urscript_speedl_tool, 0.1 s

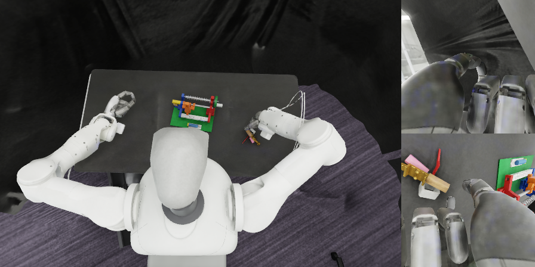R 257 1174 395, -49 83 -28, -58 -55 -60, 28, tips -39 -80 196, -36 -116 196, -17 -77 100, 3 -78 93, 23 -84 83. L -297 1051 504, 86 25 44, -50 37 78, 0, tips -37 91 189, -37 96 189, -20 75 101, 1 77 96, 18 80 85. Camera 1240, 1 95 30, 100 -1 0

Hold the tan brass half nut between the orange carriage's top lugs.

speedl(in_tool([0.010, -0.009, -0.006, 0.07, 0.05, -0.08]), a=5) # right
rq_move(182) # right
set_thumb([0.000, 0.000, 0.000]) # right
set_index([0.000, 0.000, 0.000]) # right
set_middle([0.000, 0.000, 0.000]) # right
set_ring([0.000, 0.000, 0.000]) # right
set_little([0.000, 0.000, 0.000]) # right
speedl(in_tool([0.008, 0.013, -0.028, -0.07, -0.07, 0.02]), a=5) # left
rq_move(255) # left
set_thumb([0.000, 0.000, 0.000]) # left
set_index([0.000, 0.000, 0.000]) # left
set_middle([0.000, 0.000, 0.000]) # left
set_ring([0.000, 0.000, 0.000]) # left
set_little([0.000, 0.000, 0.000]) # left
